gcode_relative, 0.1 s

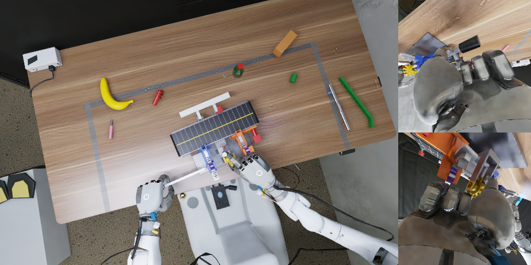R 381 -20 127, 64 31 -70, -71 -9 -70, 51, tips -67 -136 231, -66 -199 231, -28 -145 132, -7 -147 129, 13 -153 122. L 355 219 129, 9 -26 -96, 97 22 3, 5, tips -61 159 213, -63 175 216, -33 152 123, -12 154 120, 8 159 113. Camera 404 98 1133, 10 -3 -99, -28 -96 0

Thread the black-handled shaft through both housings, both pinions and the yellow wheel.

T1 G91 G1 X0.0 Y0.0 Z0.0 A0.0 B0.0 C0.0 S38.8
T2 G91 G1 X0.7 Y-3.9 Z0.1 A0.0 B0.0 C0.0 S0.0
